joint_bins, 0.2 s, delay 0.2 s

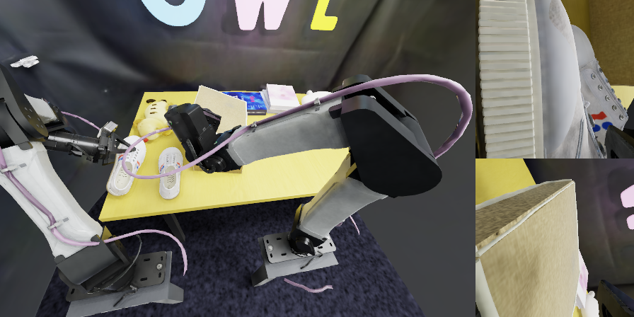R joints 55 90 49 17 58 -45, 340 11 232, 97 -8 -22, 17 -42 89, 55. L joints 29 128 88 -71 52 46, 366 285 82, 20 -80 -57, -20 -60 77, 64. Camera -98 7 549, 64 -17 -75, -17 -98 8

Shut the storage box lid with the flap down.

140 125 126 112 138 142 157 128 128 128 128 128 128 66
